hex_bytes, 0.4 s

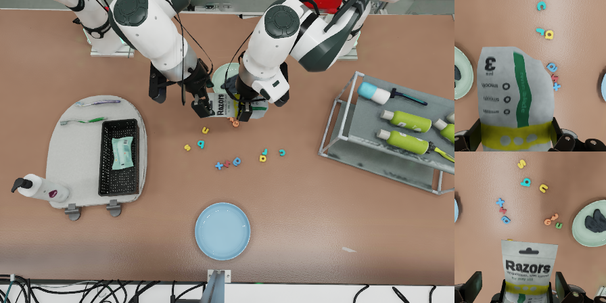R -40 692 394, 35 94 1, -4 0 100, 89. L 43 749 405, -16 99 0, -2 0 -100, 79. Camera 1035, 1 95 33, 100 -1 0

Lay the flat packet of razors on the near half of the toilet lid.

7BB80788A81A7E583B0007FC8007FF800800800913
